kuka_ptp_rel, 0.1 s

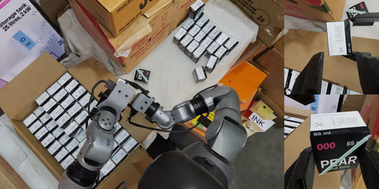R joints -23 -43 49 -31 29 8 -58, 304 -104 147, 100 2 -3, 3 -99 16, 42. L joints -104 35 -55 -9 -68 73 -12, 293 -69 211, 30 -57 -76, -95 -11 -30, 33. Camera 155 -19 854, 12 -15 -98, -78 -63 0

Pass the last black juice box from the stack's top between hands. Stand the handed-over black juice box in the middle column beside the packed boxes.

R: PTP_REL {A1 0.36, A2 0.41, A3 -0.41, A4 -0.08, A5 -0.16, A6 0.19, A7 0.39}
R: GRIP(35.9)
L: PTP_REL {A1 -0.04, A2 0.00, A3 -0.02, A4 0.05, A5 0.07, A6 -0.05, A7 -0.06}
L: GRIP(32.8)
